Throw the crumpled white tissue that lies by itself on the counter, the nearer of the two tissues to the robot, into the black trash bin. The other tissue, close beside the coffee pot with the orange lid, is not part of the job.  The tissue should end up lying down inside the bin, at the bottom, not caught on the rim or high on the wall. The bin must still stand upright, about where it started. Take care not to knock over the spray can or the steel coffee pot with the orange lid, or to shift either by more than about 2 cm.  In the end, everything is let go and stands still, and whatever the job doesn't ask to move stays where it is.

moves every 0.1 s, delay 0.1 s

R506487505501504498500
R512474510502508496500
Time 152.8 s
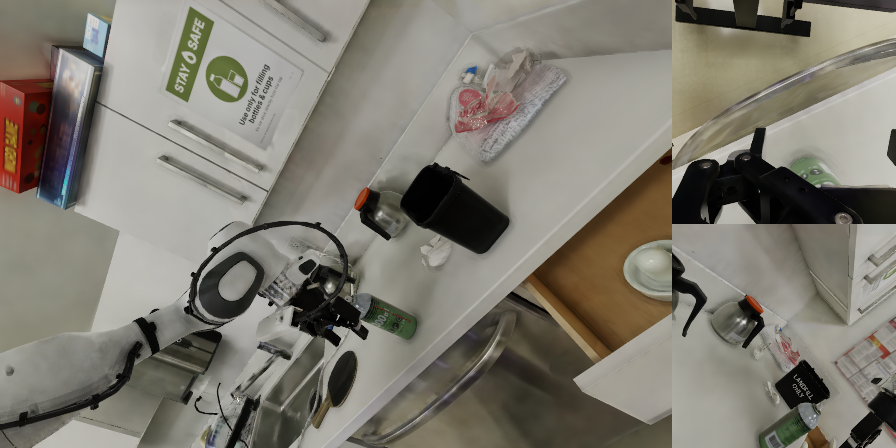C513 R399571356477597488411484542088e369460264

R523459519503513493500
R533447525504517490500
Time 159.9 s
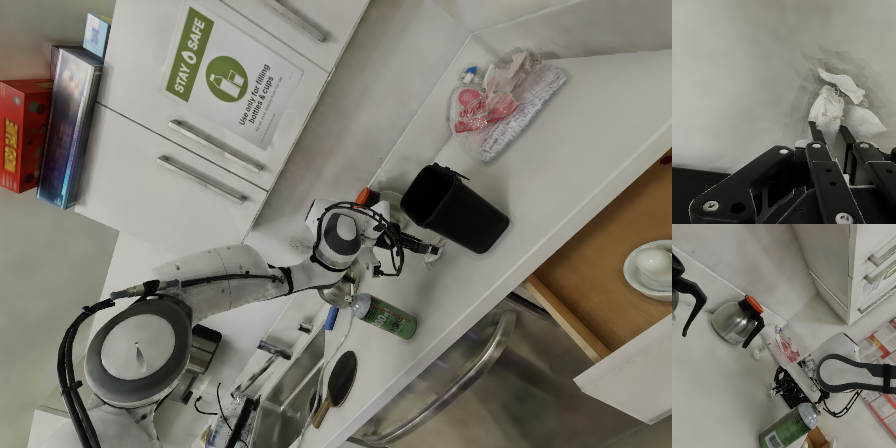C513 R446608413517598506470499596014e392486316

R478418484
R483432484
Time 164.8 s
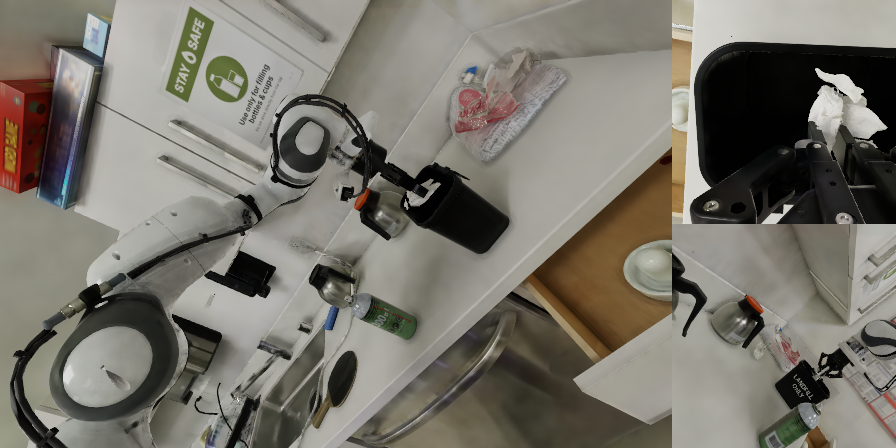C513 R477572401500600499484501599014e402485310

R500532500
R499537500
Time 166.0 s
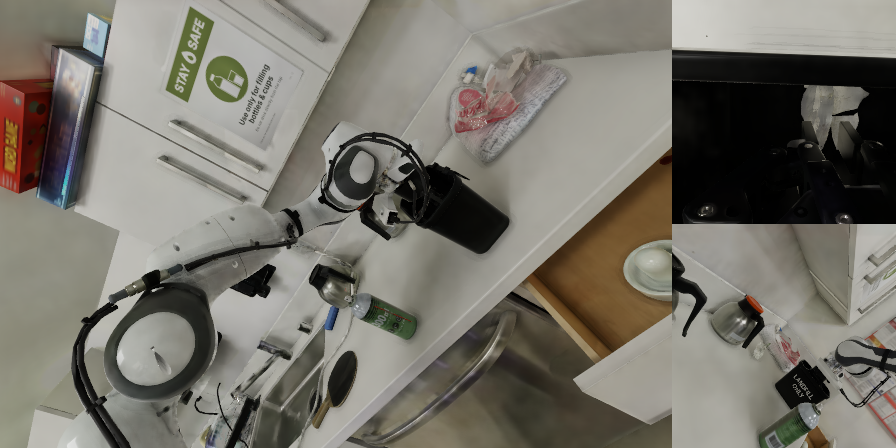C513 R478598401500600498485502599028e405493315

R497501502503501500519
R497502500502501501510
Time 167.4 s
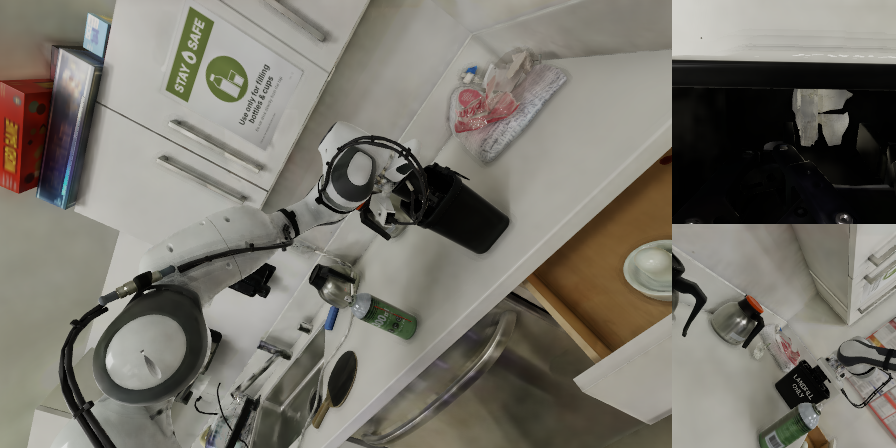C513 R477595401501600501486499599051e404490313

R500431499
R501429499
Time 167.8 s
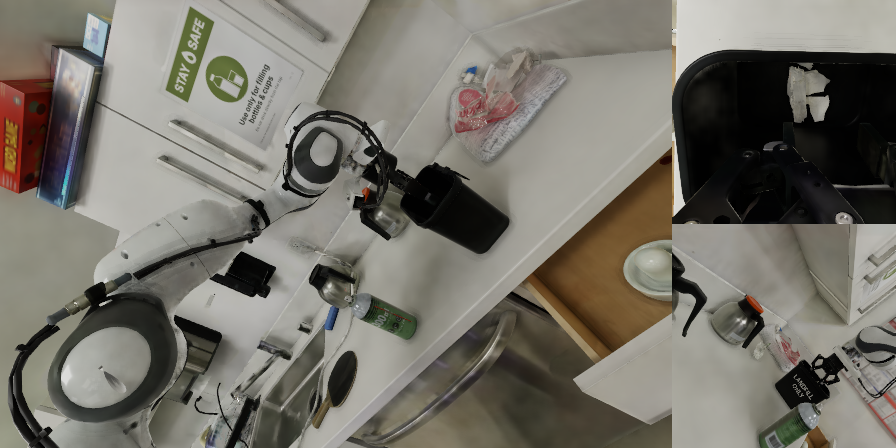C513 R476575401500600502485498599052e402484309

R505439499497500499536
R506442499497501499527
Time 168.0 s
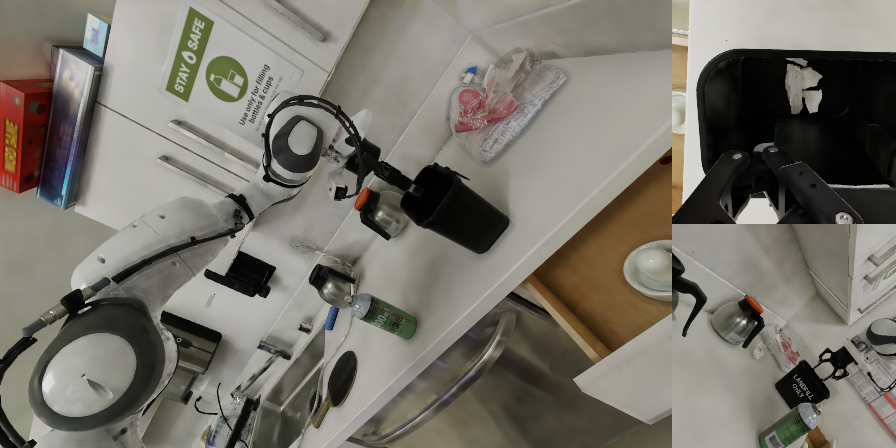C513 R476565401500600503485497599066e401482307

R507461499497501499518
R507479499497501499510
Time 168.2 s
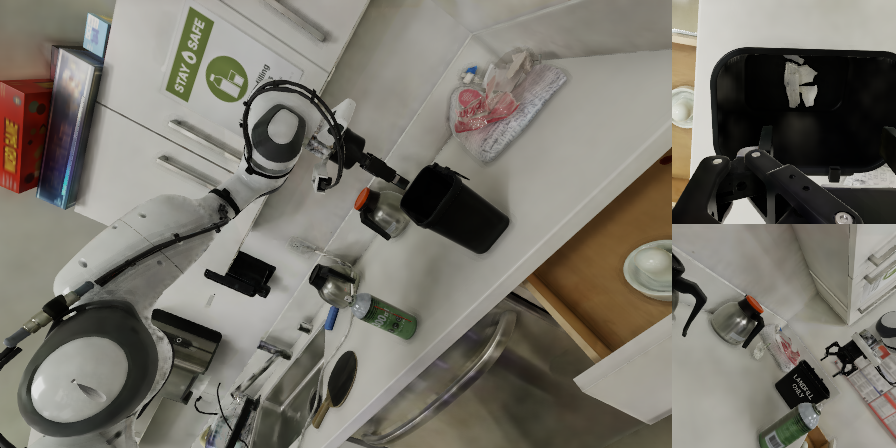C513 R475556401499600503485497599083e400481307

R507494499497501499500
R507502499496501499500
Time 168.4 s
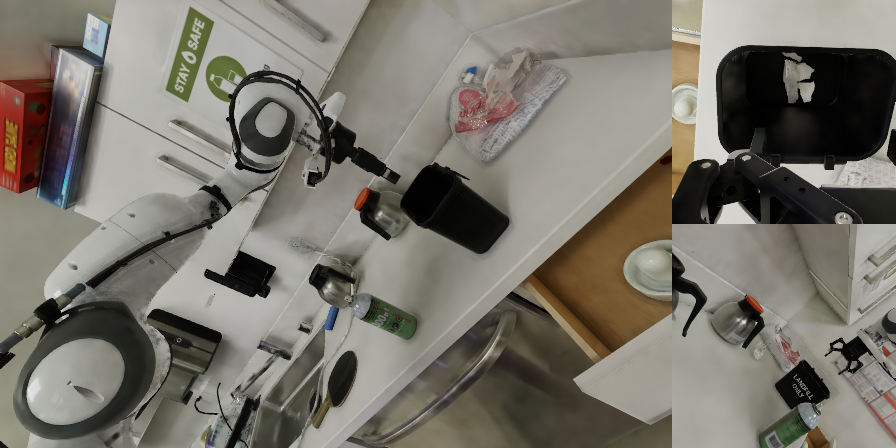C513 R475552401499600503485497599088e400481306

R507503500496501499500
R507502500497501499500
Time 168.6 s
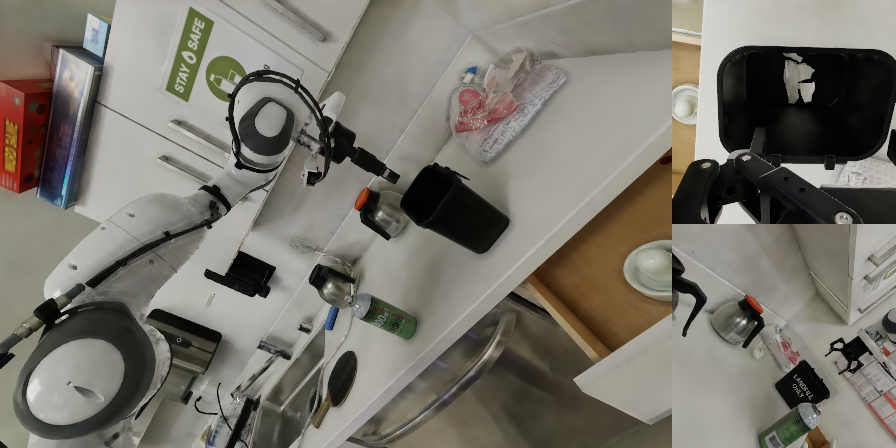C513 R475552401499600503485497599088e400481306

R508502501497501498500
R507500502
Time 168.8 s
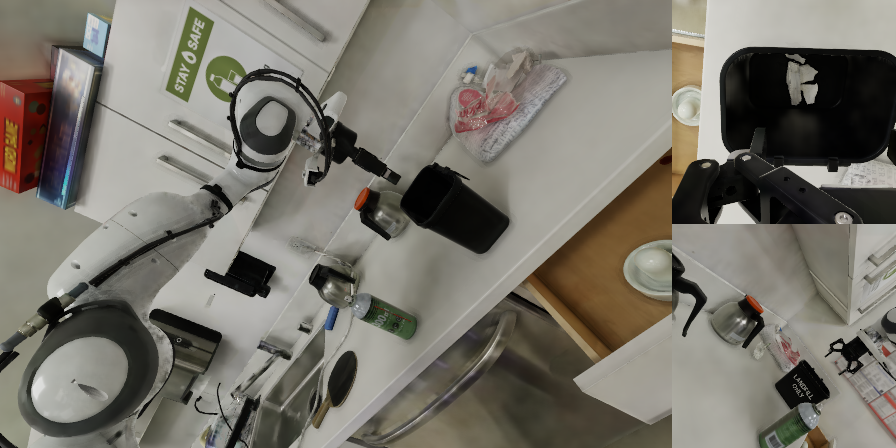C513 R476553401499600502485498599088e401482307

R504499502
R502498503
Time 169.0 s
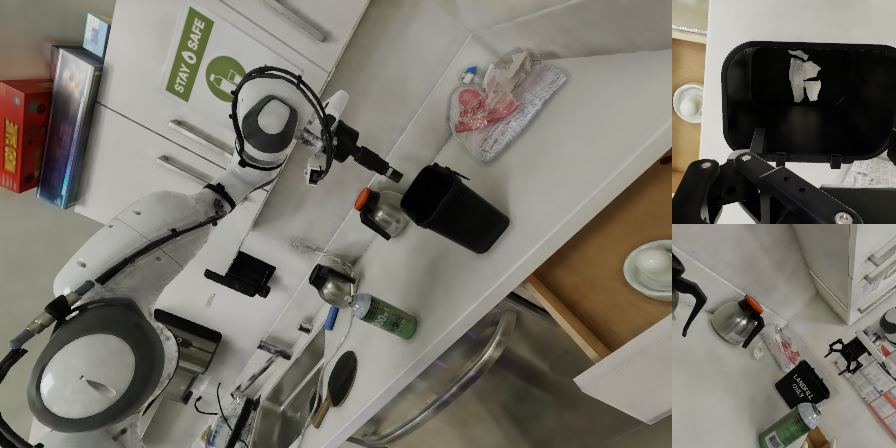C513 R477553401500600501485499599088e401483308

R500498502
R499498501
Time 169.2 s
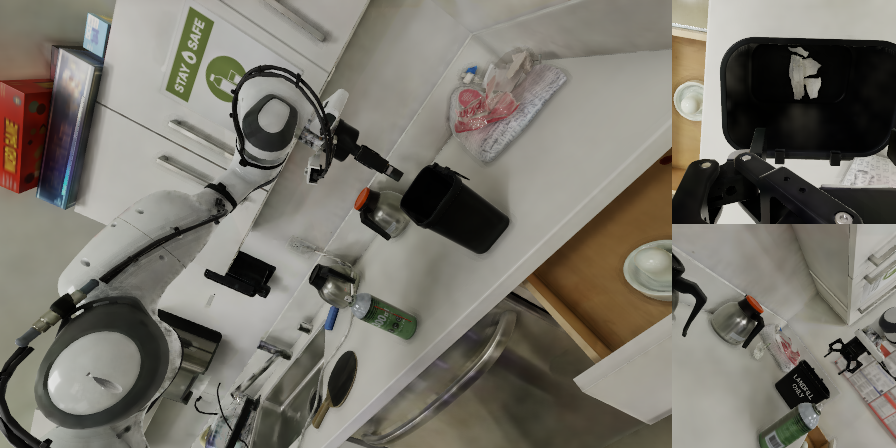C513 R477553401500600500485500599088e401484308

hold
hold
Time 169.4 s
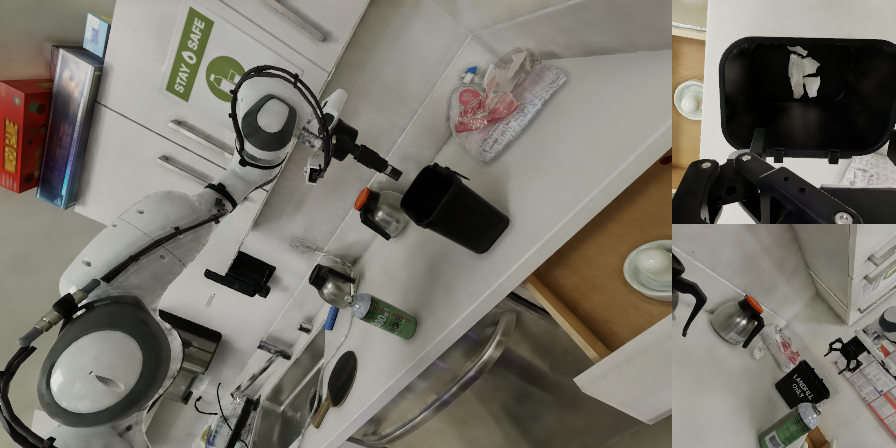C513 R477553402501600500486500599088e401484309

hold
R499501498
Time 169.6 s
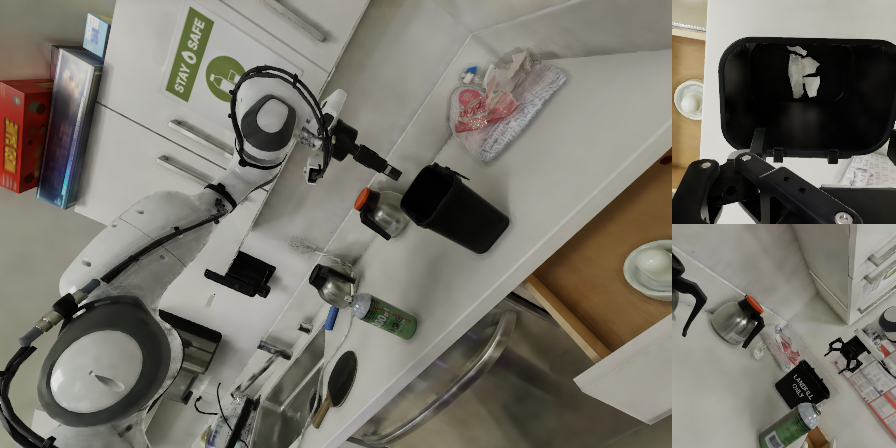C513 R477553402501600500486500599088e401484309

R499501498
R499501499
R499501499
R499501499
R499501499
R499501499
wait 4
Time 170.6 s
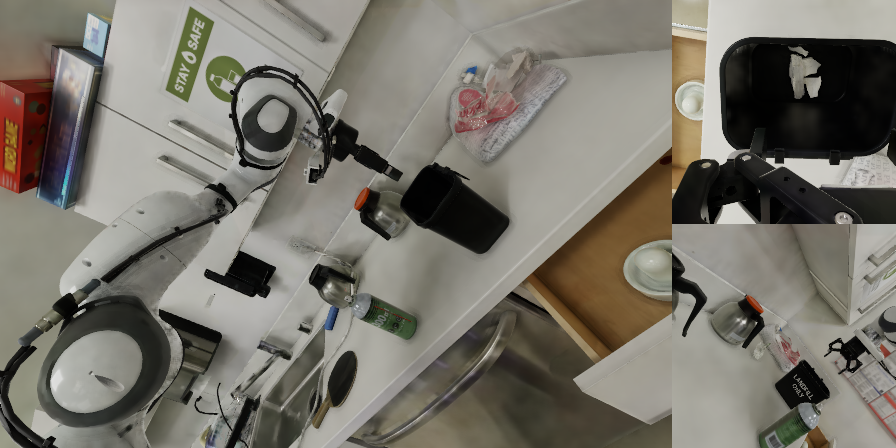C513 R477553401501600500486501599088e401484309

hold
hold
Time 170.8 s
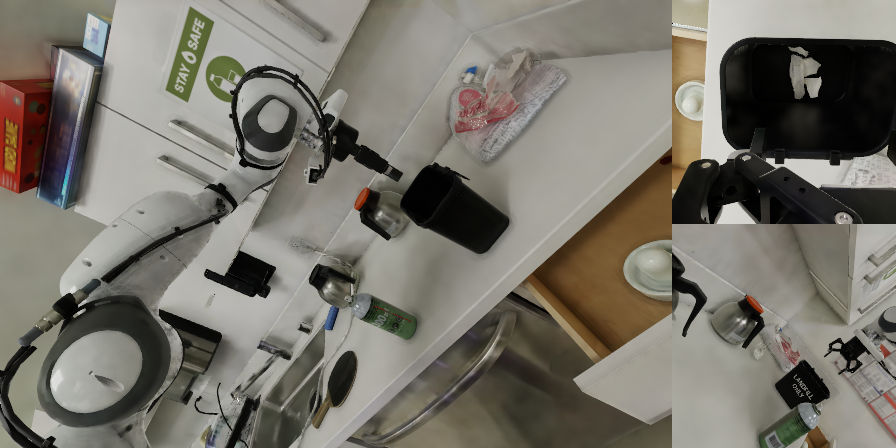C513 R477553401501600500486501599088e401484309

hold
hold
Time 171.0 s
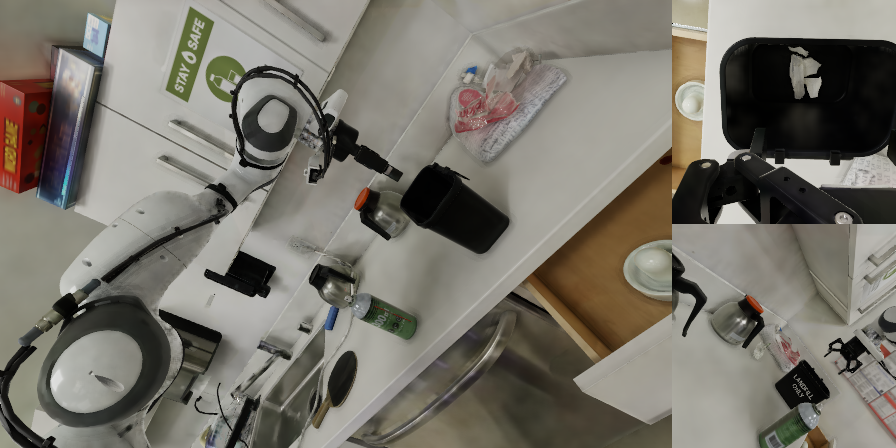C513 R477553401501600500486501599088e401484309

hold
hold
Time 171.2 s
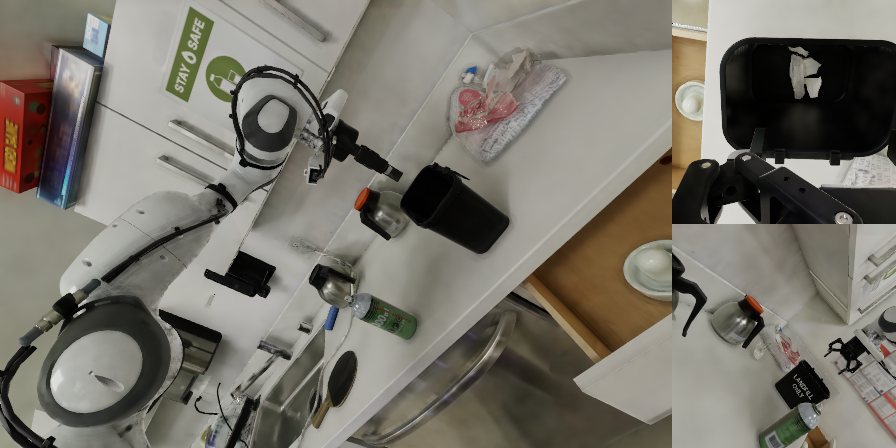C513 R477553401501600500486501599088e401484309

hold
hold
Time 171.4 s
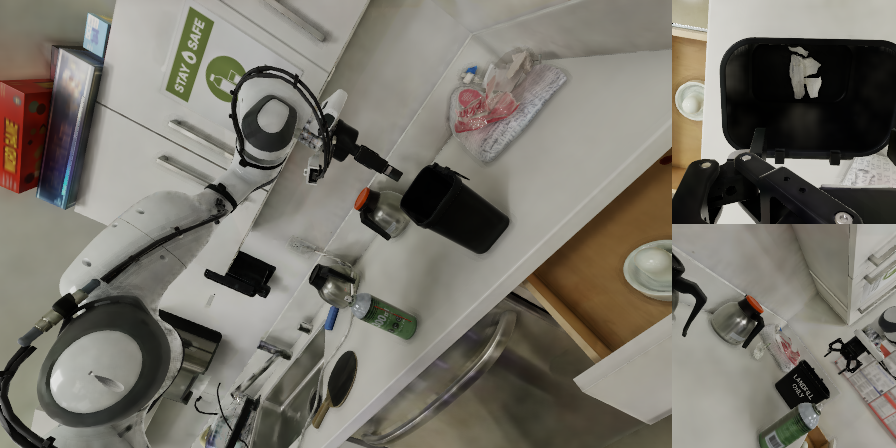C513 R477553401501600500486501599088e401484309

hold
hold
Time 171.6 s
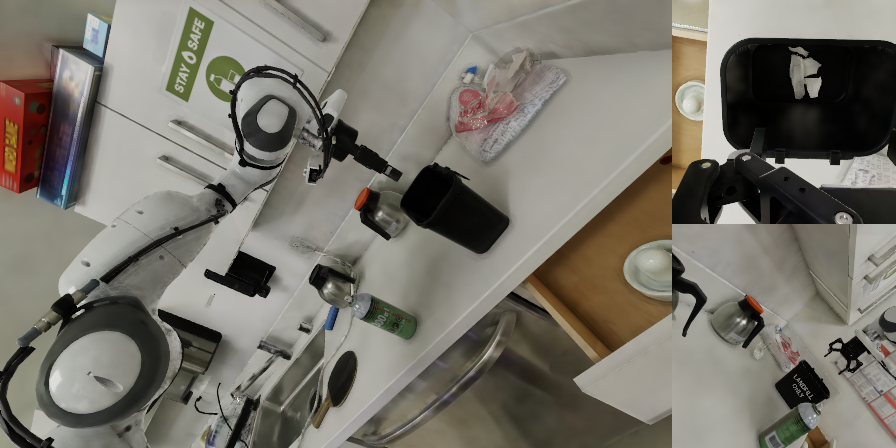C513 R477553401501600500486500599088e401484309

done
